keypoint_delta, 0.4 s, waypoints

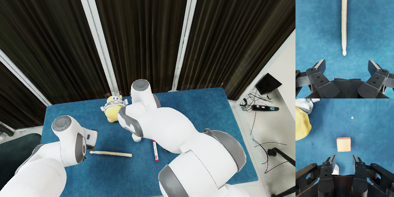R -40 997 438, -2 100 0, 98 2 20, 36. L -313 977 260, 0 100 0, -8 0 -100, 85. Camera 1110, -1 87 49, 100 1 0

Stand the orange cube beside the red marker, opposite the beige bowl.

R491516518502501495510499497 L498499500503501495503501504
